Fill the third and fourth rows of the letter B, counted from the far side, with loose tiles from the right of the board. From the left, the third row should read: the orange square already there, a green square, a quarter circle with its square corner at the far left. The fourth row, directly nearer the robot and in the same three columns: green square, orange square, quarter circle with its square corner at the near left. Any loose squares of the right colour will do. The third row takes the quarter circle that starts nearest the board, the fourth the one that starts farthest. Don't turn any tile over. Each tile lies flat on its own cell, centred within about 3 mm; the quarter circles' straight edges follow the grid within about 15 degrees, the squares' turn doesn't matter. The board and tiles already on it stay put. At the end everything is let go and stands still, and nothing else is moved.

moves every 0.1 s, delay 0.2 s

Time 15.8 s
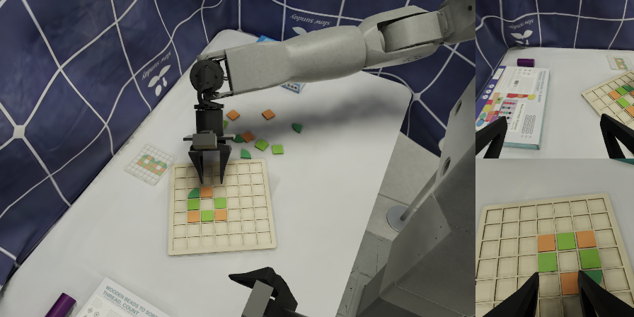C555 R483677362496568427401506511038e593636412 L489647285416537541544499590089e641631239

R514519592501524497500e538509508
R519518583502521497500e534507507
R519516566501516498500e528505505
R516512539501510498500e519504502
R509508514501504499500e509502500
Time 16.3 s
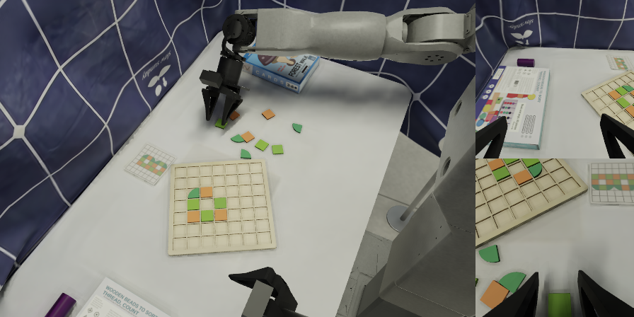C555 R487682407469569435413507549038e608639416 L489647285416537541544499590089e641631239

R503505497
R500501495
R499500498
R499500498
R499500498
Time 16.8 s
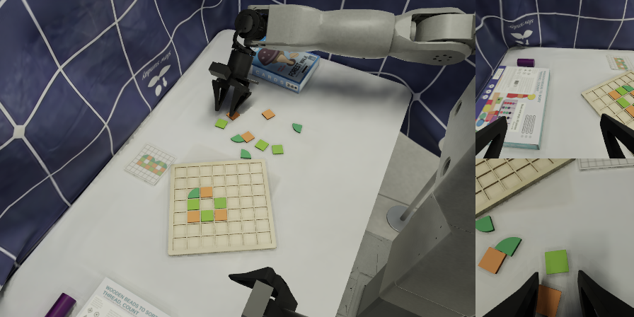C555 R490685411468570437415508552038e612640417 L489647285416537541544499590089e641631239

R499500498
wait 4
R498503496
R497506492
R496507490
R497507491
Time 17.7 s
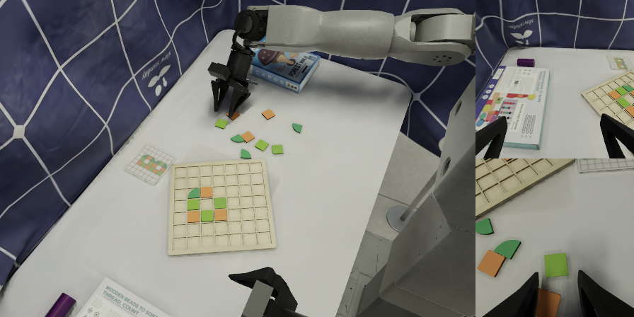C555 R489685409467570437415507552038e611640416 L489647285416537541544499590089e641631239

R498506494
R498505496
R498507496
R499506497
R500504498
